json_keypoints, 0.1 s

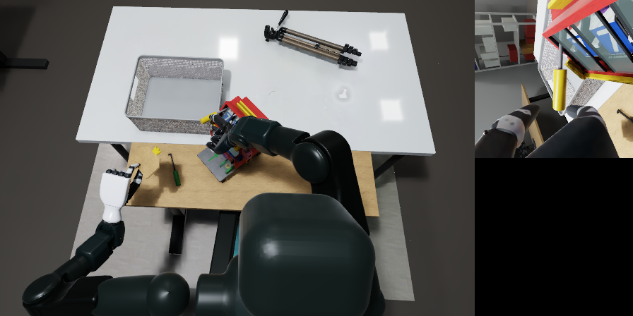R 502 157 285, 75 49 -44, -41 -18 -89, 29, tips -29 56 215, -22 101 208, -28 67 143, -46 80 131, -69 90 130. L 372 383 228, 86 -48 -16, 32 28 91, 4, tips 10 82 216, 3 109 212, 16 73 152, 34 84 140, 58 94 142. Camera 22 49 1137, 39 3 -92, 3 -100 -1
{"right": {"points": [411.6, 99.2, 338.0, 512.2, 161.9, 306.9, 492.1, 153.1, 262.9], "thumb": [-29.3, 55.9, 214.5], "index": [-22.0, 101.4, 207.7], "middle": [-27.9, 66.7, 143.1], "ring": [-45.7, 79.9, 130.7], "little": [-69.2, 89.8, 130.0]}, "left": {"points": [268.3, 440.6, 246.6, 375.5, 385.9, 238.7, 367.9, 379.3, 216.9], "thumb": [9.9, 81.7, 215.8], "index": [3.0, 108.5, 212.2], "middle": [15.7, 73.0, 152.5], "ring": [34.1, 84.2, 140.4], "little": [58.2, 94.3, 142.3]}}

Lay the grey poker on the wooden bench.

{"right": {"points": [413.4, 99.1, 334.4, 515.7, 161.6, 306.1, 492.6, 151.5, 255.8], "thumb": [-29.4, 56.7, 214.4]}, "left": {"points": [268.3, 440.7, 246.7, 374.9, 385.5, 236.9, 368.6, 380.0, 218.8], "thumb": [9.7, 81.0, 216.0], "index": [2.9, 109.0, 212.3], "little": [58.1, 94.3, 142.2]}}
